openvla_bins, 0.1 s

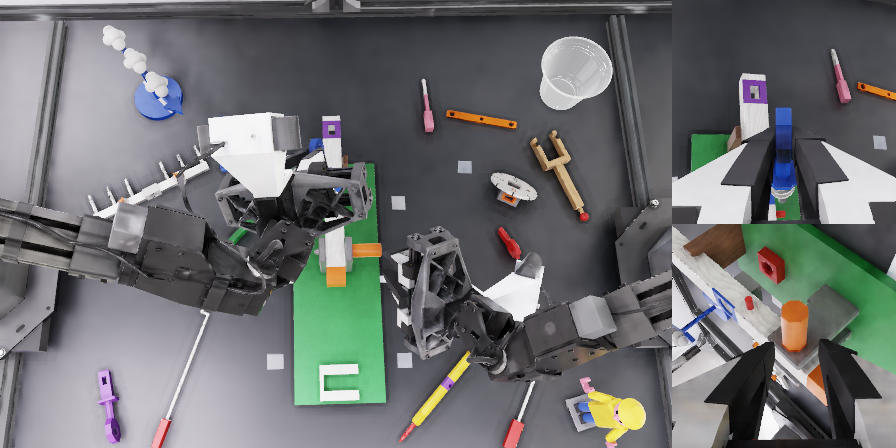R 64 52 728, -48 -41 77, 3 87 48, 24. L -23 -69 656, 22 -60 77, 95 -4 -31, 8. Camera 800, -1 -29 -96

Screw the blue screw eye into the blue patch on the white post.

128 128 128 128 128 128 104 129 129 129 138 127 137 0
